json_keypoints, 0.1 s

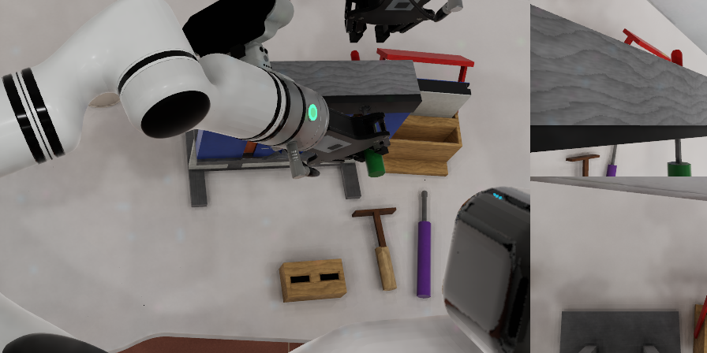R 410 -51 274, 18 1 -98, 4 -100 0, 22. L 296 -49 227, 17 -69 -70, 3 -71 71, 17. Camera -2 201 860, 38 -20 -90, -8 -98 18
{"right": {"points": [387.7, -52.1, 392.4, 408.8, -29.7, 274.6, 410.6, -71.9, 274.4]}, "left": {"points": [276.0, 33.9, 311.3, 296.8, -62.0, 239.9, 295.6, -36.2, 214.1]}}

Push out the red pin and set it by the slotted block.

{"right": {"points": [386.2, -50.2, 376.6, 406.3, -27.6, 258.6, 408.4, -69.6, 258.4]}, "left": {"points": [276.3, 33.6, 311.6, 296.8, -56.5, 234.4, 296.1, -42.4, 220.3]}}
